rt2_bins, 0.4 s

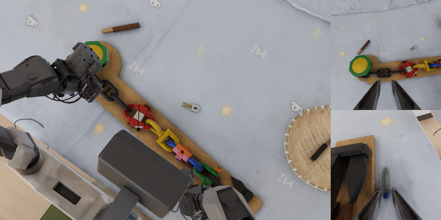R 162 -187 17, 9 -28 -96, -98 15 -13, 22. L 268 272 218, 34 -8 -94, -21 -98 0, 23. Camera 167 -38 1190, 15 11 -98, 58 -82 0

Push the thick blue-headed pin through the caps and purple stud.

0 128 128 127 128 128 128 196 128 128 128 128 128 128 194
